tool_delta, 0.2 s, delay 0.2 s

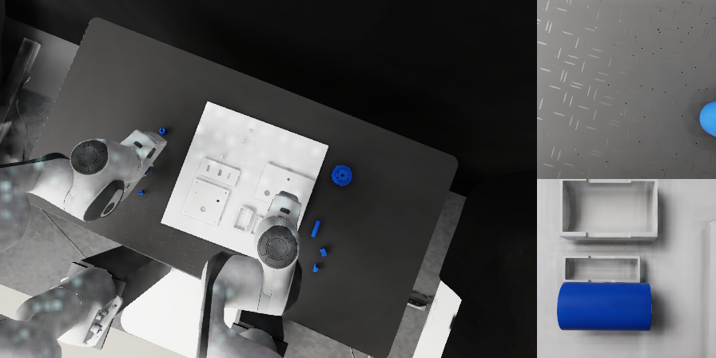R 13 805 -93, 0 100 -1, 35 1 94, 77. L -351 873 69, -1 100 0, 59 0 81, 11. Camera 910, 0 100 5, 100 0 0

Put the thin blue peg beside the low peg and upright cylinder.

R500499499500500500501 L501490505500499498489
